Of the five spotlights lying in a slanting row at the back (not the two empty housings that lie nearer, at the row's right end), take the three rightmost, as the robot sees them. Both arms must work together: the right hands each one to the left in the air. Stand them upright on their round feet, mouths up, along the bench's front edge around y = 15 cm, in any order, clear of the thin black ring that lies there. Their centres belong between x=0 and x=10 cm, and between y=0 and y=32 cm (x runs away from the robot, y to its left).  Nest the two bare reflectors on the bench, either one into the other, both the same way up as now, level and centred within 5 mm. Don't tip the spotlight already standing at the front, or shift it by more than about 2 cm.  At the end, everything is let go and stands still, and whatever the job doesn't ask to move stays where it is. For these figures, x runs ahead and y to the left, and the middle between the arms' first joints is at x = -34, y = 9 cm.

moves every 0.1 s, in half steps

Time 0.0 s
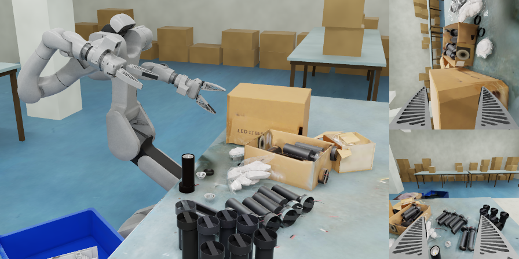C520 R457597636588536471468501405119e332620675 L529654769588536469467593515119e370616811

R513504500502496499460
R526508501502490499460
R547512500503482501460
R565516502504476501482e520496427
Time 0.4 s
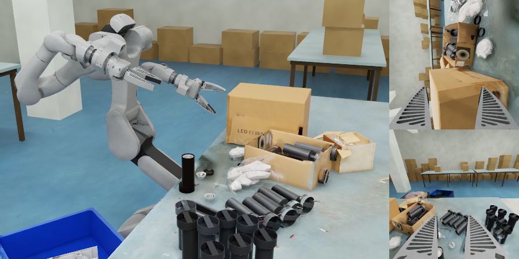C520 R464600636591537480477503403061e336621667 L529654769588536469467593515119e370616811

R582524503504470499491
R591530504501466497500
R589526504499466496500e565528426
R582522503496468495500e551516446
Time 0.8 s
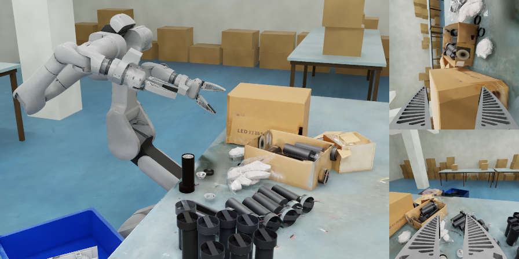C520 R481608636593537501499505400056e347625652 L529654769588536469467593515119e370616811

R579524501494470496500
R577524500494472494500
R588532496489468493500
R597540493485466493500
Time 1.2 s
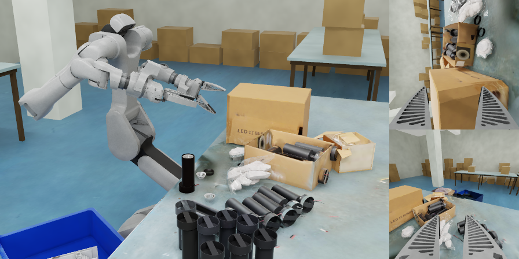C520 R499617635592535520522499402056e357627643 L529654769588536469467593515119e370616811

R604552488476462492500
R609562484468460493500
R606568477460460495500
R602568472452462496500
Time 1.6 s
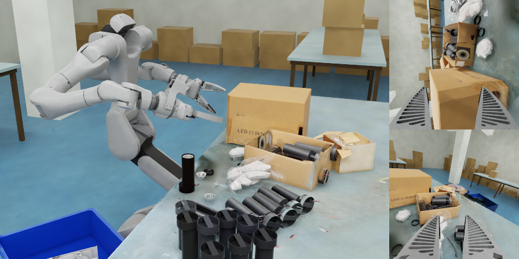C520 R520634632584539537548477415056e370621630 L529654769588536469467593515119e370616811

R590562466447466496500
R578552461448468497500
R562540461451472501500
R554522455453478500500
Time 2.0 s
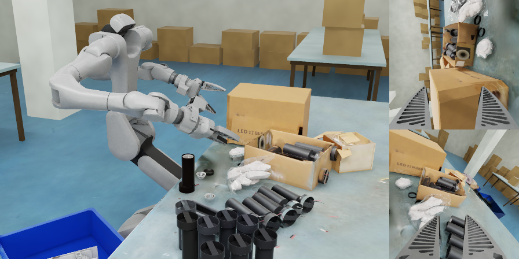C520 R532652627574554540566456439056e386610618 L529654769588536469467593515119e370616811

R552516449451478499500e577506483
R556510444446476498500e592554501
R562514452449476501500
R556522454449474506500
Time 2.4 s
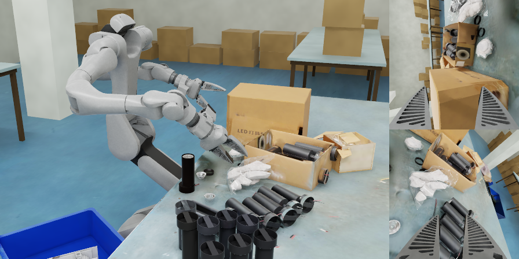C520 R538664616563572528577443472056e402614617 L529654769588536469467593515119e370616811

R544526450446472509500
R537526450447472513500
R528530447449472516500
R523530445449472518500
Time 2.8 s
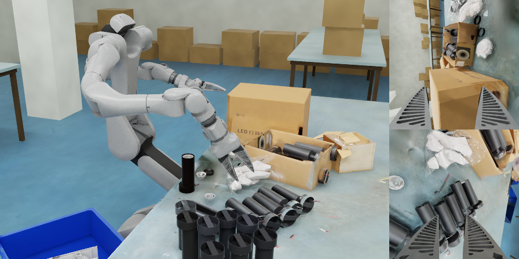C520 R542674604548587508587451510056e420616619 L529654769588536469467593515119e370616811

R515528446452474519500
R511528447454474521500
R508524452461476521500
R506518457466478519500e546474505
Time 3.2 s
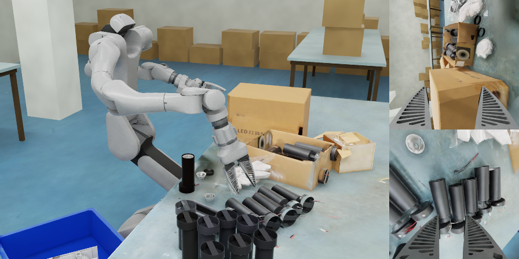C520 R542683593533593486589474538056e432614622 L529654769588536469467593515119e370616811

R502510465473482514500e532472501
R508496463478486510500
R504500475486490507500
R503502486491494505500
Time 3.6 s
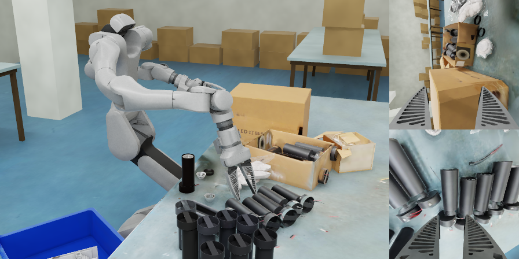C520 R542685587528593476586486549056e437611622 L529654769588536469467593515119e370616811

R501500491495496504500
Re501490496
Re495490493
R505492496
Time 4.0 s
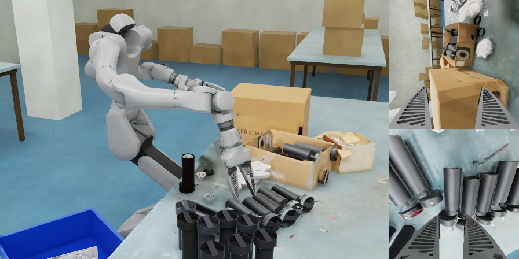C520 R542685587527593475586489550056e438610622 L529654769588536469467593515119e370616811

R504494501
hold
hold
hold
hold
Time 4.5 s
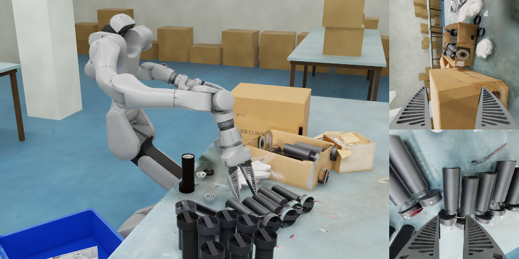C520 R543685587527593475586488550056e438609622 L529654769588536469467593515119e370616811

hold
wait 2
R501502497
R501506497
R502520495 Le509490543
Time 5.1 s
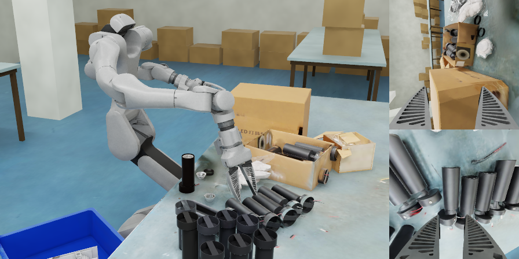C520 R543685587528593476586488550056e439609623 L529654769588536469467593514119e370616812

R503532490501500502500 Le512488557
R503540490502500506500
R506540494502500506500
R508536499e526494514 Le510490541
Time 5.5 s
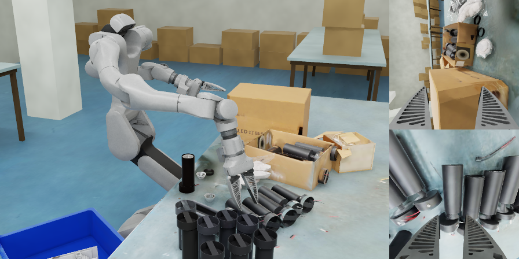C520 R544692585525594477586489549056e443610625 L528655769588536469467593515119e371615816

R504536501503500503500e521496512 Le514488550
R509526497
R509528501
R503528501
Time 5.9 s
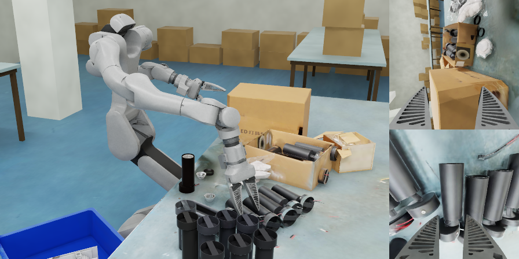C520 R545699585524595478587489548056e447610628 L529655769588536469467593515119e372614822

R501526502
R498526501 Le509494524
R496524501 Le508494523
R495520504
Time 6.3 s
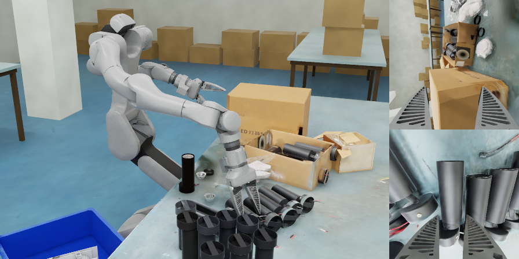C520 R546702584525594478587489548056e448611629 L529655769588536469467593515119e373613824

R493516505
R494514502
R494512502
R494508502 L491496488493504498460
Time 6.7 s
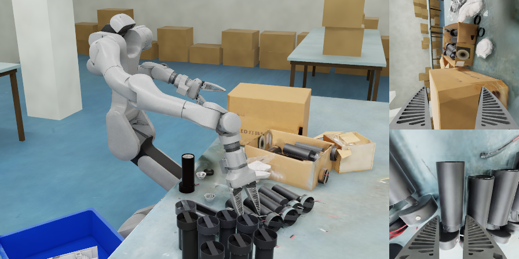C520 R546704585524594478587489548056e448611630 L528654768588535468467594514108e373612825

R494506502 L485490476487508498460
R494506502499498503480 L475490460479514501480
R494506502499498503480 L471486449473520501500
R491484499498498501489 L470482434469526507500
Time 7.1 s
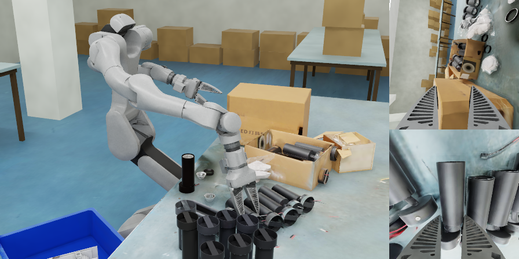C520 R546703585524594478586490550047e448611629 L524650760583529453467595500076e375609831

R490460497500500500489 L470478424464530513500
R491422510510506498489 L480472414464534517500e562544548
R493394522516508498490 L489472410463536522500e583564549
R499390551533516499490 L503466403464536530500
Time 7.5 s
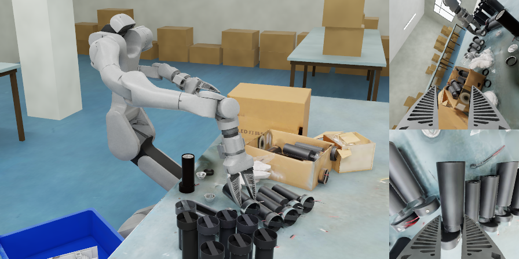C520 R543689590522597487589486544047e445607625 L520644743565523428450585482076e389617840

R501400578546522498490 L512466398466536536500
R503418586551524499490 L526468395468532541500
R503438584552526498490 L535470392470528547500
R503448580552528498490 L542474387473520550500
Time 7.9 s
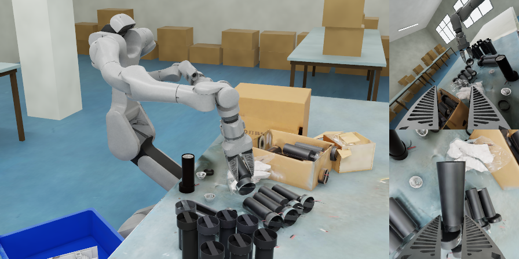C520 R542676610523595521594473520047e446603624 L523638720540520411421556477076e419634843

R504448571551528499490 L548476385477514553500
R506450576554530497490 L550484386480502552500
R504456583557530499490 L552488390482494549500
R497472592558528502490 L545494401484484544500
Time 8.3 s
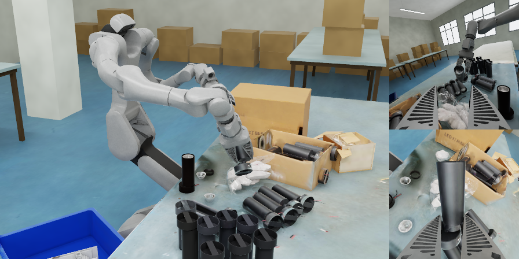C520 R543666628531580552595470489047e439603620 L531638697531520407406518472076e445647830

R496478601560528502490 L542500409488478538500
R497486603556528501490e423528481 L529500426491480529500
R492494601550524503490e422524483 L524502443493480522500
R493498586537518504490 L516506462497484514500e493522432
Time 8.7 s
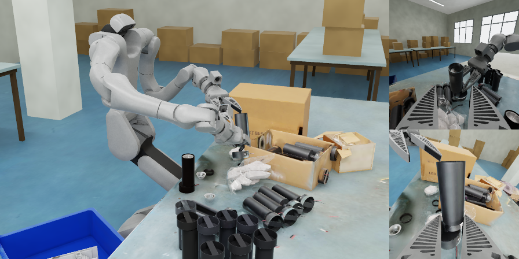C520 R544662650543556571590480462047e426608617 L536639682539522411409498459076e451654813

R494504572529512502490 L510504475497488510500e491514450
R496504553517508500490 L507500489498494505500
R498502535511506500490 L504502499
R500498517506502500490 L503502503
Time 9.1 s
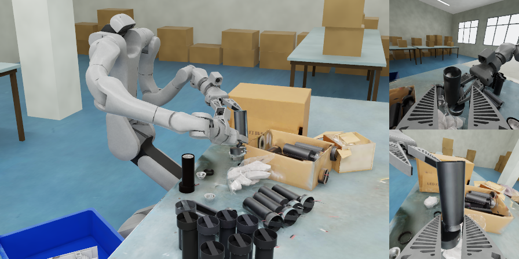C520 R543664660546548575588485455047e420611617 L536639679542522412410494456076e450656808

R501498504 L503502501
R502494499 L503502501
R503492501 L503502501
R503492501
R503492501
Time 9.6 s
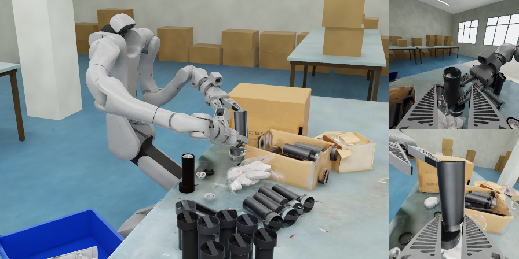C520 R543664660546547575588486455047e420611617 L536639679542522412410494456076e450656807

R503494501
hold
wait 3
L512506481499500498500
L524514461
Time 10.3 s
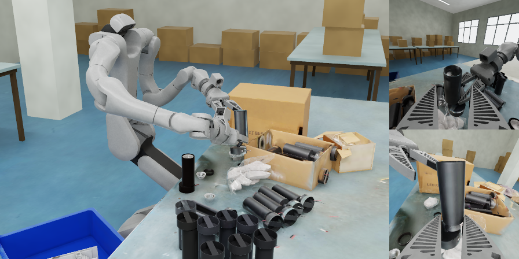C520 R543663660546547575588486455047e421611617 L538641677542522412411494456076e451656806

L532512446499500496500
L535510443498500494500
L525504457
L517500470
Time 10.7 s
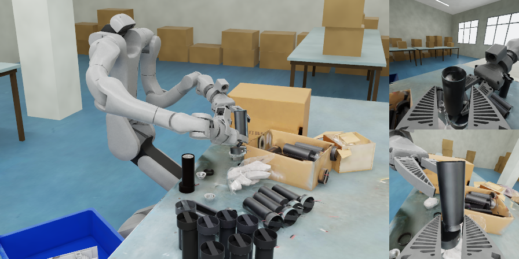C520 R543663660546547575588486455047e421611617 L543644668542521412410496456076e456656801

L509496484499500496461
L504496492499500496461
L499498498499500498480
L500500500500500500485
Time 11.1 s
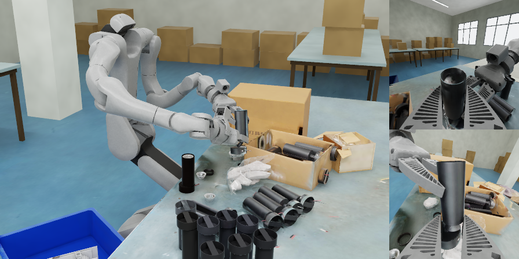C520 R543663660546547575588485455047e420611617 L544643666543520412410497456053e457656800

R498502501500500500530 L500500500500500500485
R498502501500500500530 L500500500500500500485
R488492483498500501521
R477480466
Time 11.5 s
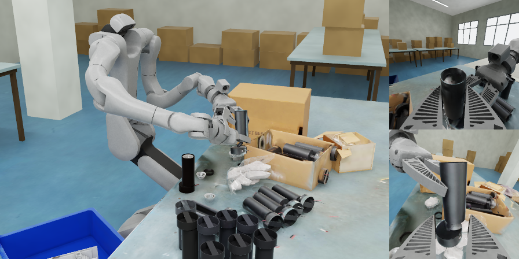C520 R541662659546547576588486455076e420610617 L544643666543520412410497456053e456656800

R477482425488500496500 L492500520501498502490
R480488392476496492500 L486502539503494501490
R494512370457492486500 L479510571505488502490
R508530363442490480500 L475518596506482504490
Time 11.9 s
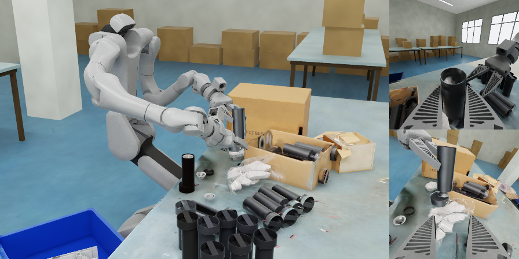C520 R537664637546560565589471465076e419607615 L542644677548522415413497450053e449656805

R517534377438488480481 L472530616508478505490
R523532387437486478481 L466538625509478507490
R524536396437486478492 L468544629510478509490e376480547
R522542401438486480500 L469548628510478509490e372470540
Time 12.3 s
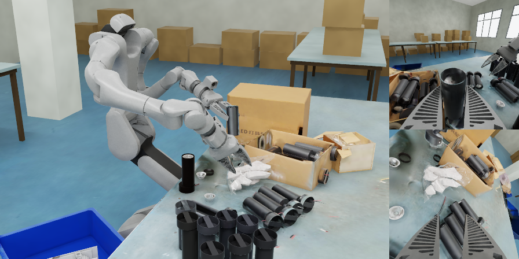C520 R541673613551578537585448493056e421605615 L538651703561530427423498436053e427653815

R521548403438486480500e487508500 L468548624507478508490
R525552404438486480500e484518504 L470550623507478508490
R517574417446488485500 L472554623507478508490
R520572420453490487500 L476556621507478508490
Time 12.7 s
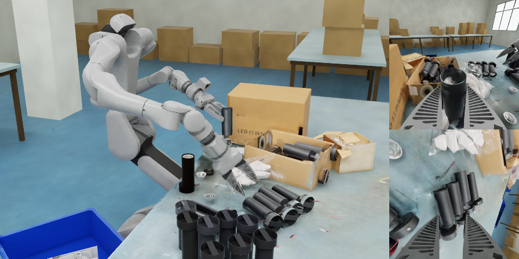C520 R547683594560580508576440526056e418607615 L534661729570537439435499424053e404643822

R526562437464492489500 L477556606507480508490
R524562453472494493500 L481554594506480506490
R521548475482496496500 L488548572504484505490e438460486
R514536493490498497500 L491546557502488506490e456472484
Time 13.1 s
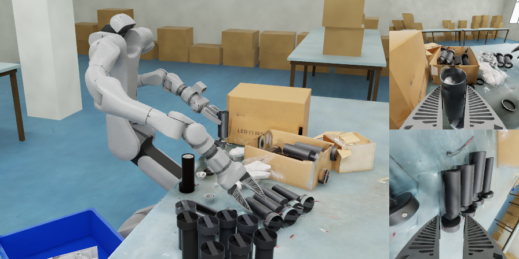C520 R552692586564577497572442540056e420611617 L532671747576542451445501416053e389634822

R508520497 L495534534501492504490
R499512496 L498526518501494502490
R498506494 L500512506
R498506494 L499504503
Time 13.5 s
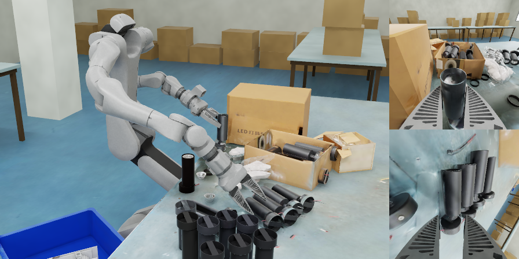C520 R553694586564577496571442540056e421612617 L531676751577543454448500414053e386632821

R499504496
hold
hold
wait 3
R511512507498500505505 L500508500
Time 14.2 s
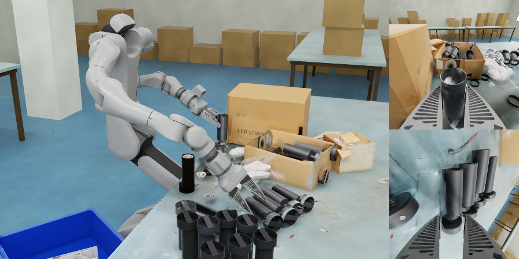C520 R553695586563577495572443541057e422612618 L531676751577543454448500414053e386632821

R519524512496498508505 L500516500
R529522515496496506500 L500518500
R527522516496496508500 L500516500
R523520515 L500514500502500499490
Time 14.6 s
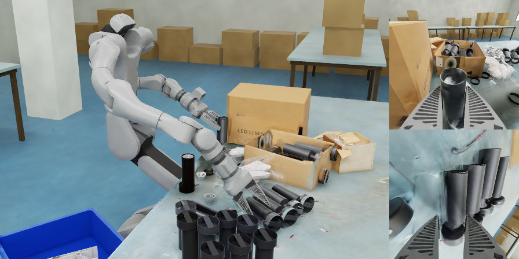C520 R556701588559580494574449543060e429614621 L531679751577543454448501414053e386632821

R522516513 L500512500
R516514509 L499510498
R513512508 L499508498
R511506507 L501504497500502500515
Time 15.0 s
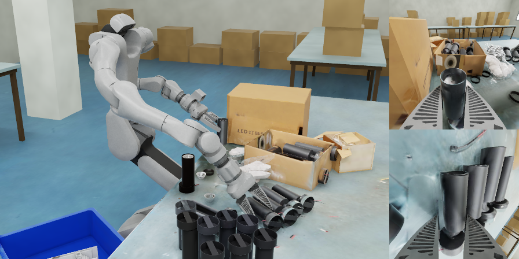C520 R559705589559581494574449543060e433616623 L531681751577543454448501414053e386632821

R508502505 L502502499500502500515
R505498502499500498496 L501500497500500500513
R504496501 L499500496
R502498499 L497480499
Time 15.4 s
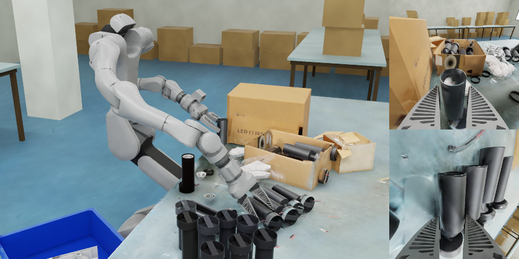C520 R560705590560580494574448544056e433616624 L531680751577543454448501415066e387632821

R500500500 L496460501
R500500500500500500481 L502430495
R500500500500500500481 L506410487
R490482495500500500488 L513404448497508499511
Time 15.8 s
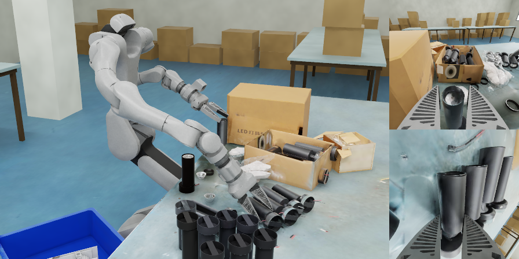C520 R560705590560580494574448544049e433616624 L532668751577544454449501414066e388633821

R481466490500500500488 L517408411495516498511
R471432491506502500488 L516416390492524495507
R460410500511504502490 L512422381488528491500e618566479
R459398534526508508490 L506434370487532492500e611554473
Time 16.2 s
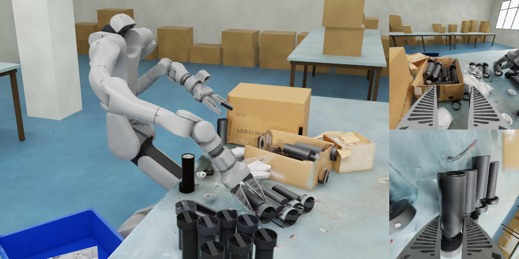C520 R552693591557582498577448538049e426611618 L534651726568538438434497425076e412648818

R465392563542512510490 L507444372487534492500
R477400585550514510490e501488496 L506454370488536491500
R484414591553516513490e509498501 L506458368488536491500
R478452606557514518490 L507466378488530491500
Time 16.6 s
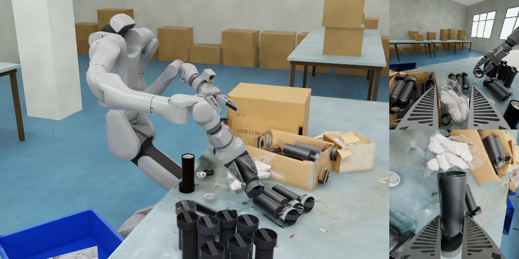C520 R546676609549584524585447509049e425608617 L534642700553528420417495444076e433655812

R487450600557516516490 L509470390489524493500e574514452
R497440599558518513490 L508482410492518496500e560510453
R496448601559518515490 L514486427495512498500
R494458608557516516490 L512494451497508497500
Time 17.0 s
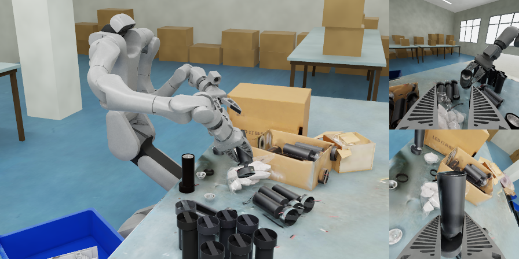C520 R544665630545572552589460478049e425609617 L536640683543523413411494454076e444657805

R494462615557516516490 L510498469
R493470611550514514490 L502500482
R492478601541512513490 L502500493
R496484584531508508490
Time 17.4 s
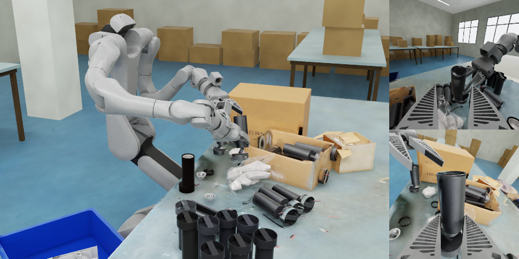C520 R543660652545557569589479459049e421612618 L536639680542522412410495456076e447657803

R497492569522506507490
R499494549514504503490
R500494534509502501490
R502494516
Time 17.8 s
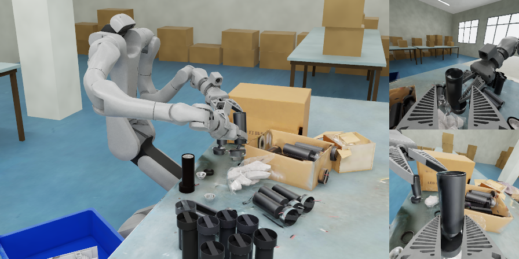C520 R542661661545552573588485456049e419614618 L537639680542522412411495456076e447657803

R504492505
R504490501
R504490501
R504490501
R504490501
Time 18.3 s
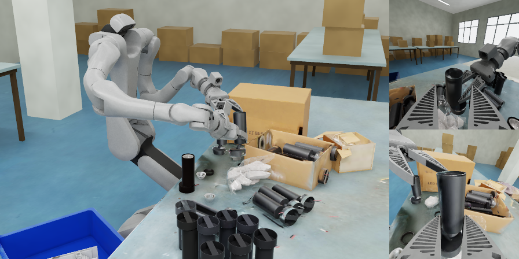C520 R542660661545551573588486455049e419614618 L537639680542522412411495456076e447657803

R503492501
R501494502
R500496500
hold
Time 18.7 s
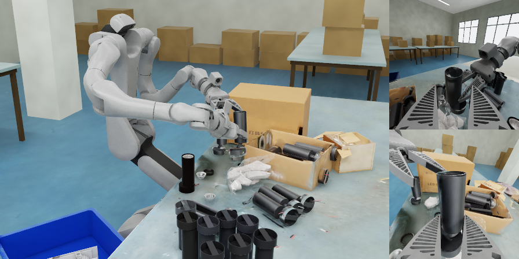C520 R543660662545551573588486455049e419614618 L537639680542522412411495456076e447657803

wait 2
L508504487
L514510474
L521512458
L527514450499500496500
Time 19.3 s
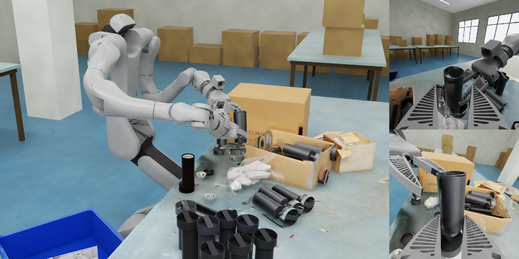C520 R543660661545551573588486455049e419614618 L539642674542523412411495456076e449657800

L524510455
L520510461
L515504471
L510500481
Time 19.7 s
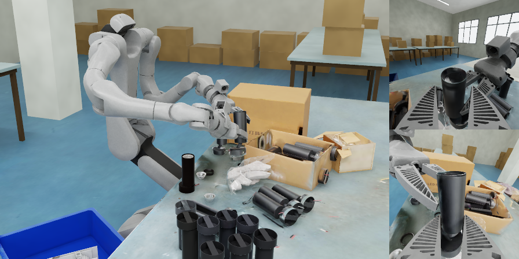C520 R543659662545551573588486455049e419614618 L543644666543522412410496456076e453657795

L505498492497500499460
L503500497497500499460
L500500500500500500480
L501502502500500500484
